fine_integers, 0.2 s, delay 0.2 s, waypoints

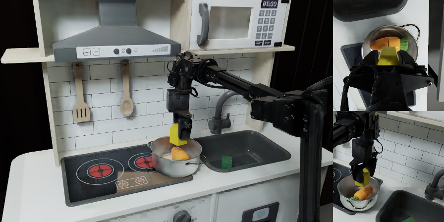R 340 38 99, -1 1 -100, -98 22 1, 39. Camera -194 333 385, 84 -40 -37, -42 -91 3
33994,3809,9901,-19589,24548,200,3936

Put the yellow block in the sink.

33813,-195,10011,-18389,25339,171,0
